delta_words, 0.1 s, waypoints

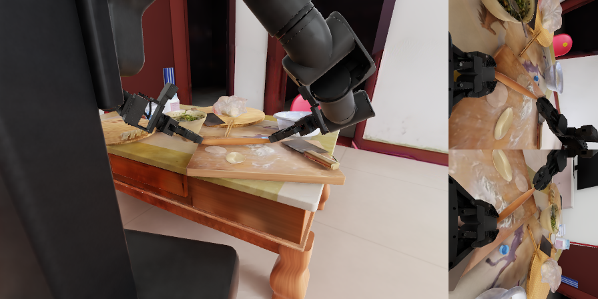R 187 304 840, -70 52 49, 57 -1 82, 0. L -97 304 824, 71 55 44, 53 1 -85, 0. Camera 363, 0 39 92, 100 0 0

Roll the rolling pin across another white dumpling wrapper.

R right 1 down 3 near 9 tipnear 1 L right 1 down 2 near 10 tipnear 1 cw 1
